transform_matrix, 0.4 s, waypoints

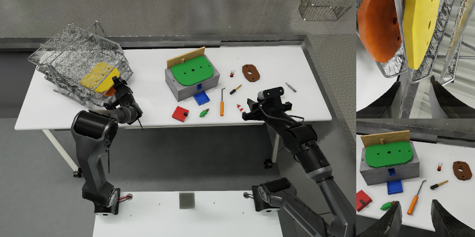R 261 -228 285, 85 20 -48, 23 -97 1, 32. L 461 273 136, 90 35 -28, 17 30 94, 32. Camera -141 47 895, 49 -2 -87, -3 -100 1
right matrix: 0.468 0.235 0.852 0.261 0.123 -0.972 0.200 -0.228 0.875 0.011 -0.484 0.285; gripper: 0.032
left matrix: -0.407 0.174 0.897 0.461 0.889 0.302 0.345 0.273 -0.211 0.937 -0.277 0.136; gripper: 0.032

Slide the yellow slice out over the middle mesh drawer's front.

right matrix: 0.469 0.234 0.852 0.261 0.121 -0.972 0.201 -0.228 0.875 0.009 -0.484 0.285
left matrix: -0.416 0.193 0.889 0.462 0.887 0.302 0.349 0.289 -0.201 0.933 -0.297 0.126; gripper: 0.034
